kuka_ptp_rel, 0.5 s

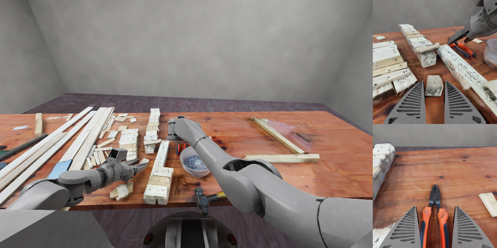R joints -48 18 -25 -56 33 -40 -49, 482 45 24, 72 -7 -69, -9 -100 1, 88. L joints 108 46 -3 -120 -42 33 -3, 292 250 18, 78 -31 -54, -37 -93 0, 47. Base. Camera -241 27 580, 85 0 -53, 0 -100 1

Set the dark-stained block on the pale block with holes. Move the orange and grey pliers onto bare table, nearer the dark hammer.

R: PTP_REL {A1 0.00, A2 0.00, A3 0.00, A4 0.32, A5 0.28, A6 0.00, A7 0.00}
R: GRIP(87.0)
L: PTP_REL {A1 -0.10, A2 -0.05, A3 0.14, A4 0.00, A5 0.00, A6 0.00, A7 0.00}
L: GRIP(46.2)
